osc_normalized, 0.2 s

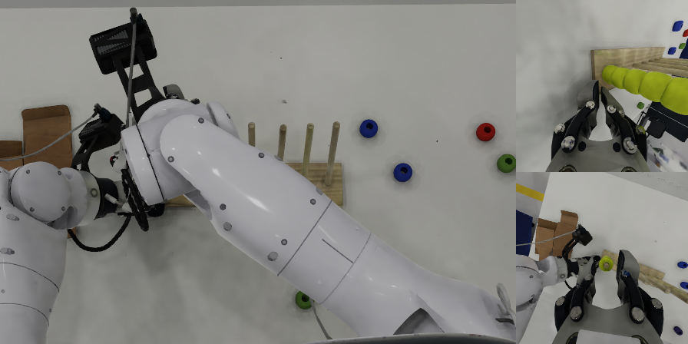R 583 136 231, 56 18 -81, 31 -95 0, 35. L 544 159 18, 21 -64 -74, -7 -77 64, 0. Camera 190 40 1052, 35 -3 -94, -8 -100 0

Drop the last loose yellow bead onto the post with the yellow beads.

[0.000, 0.000, 0.000, 0.000, 0.000, 0.000, 0.26, 0.000, 0.000, 0.000, 0.000, 0.000, 0.000, 1.00]
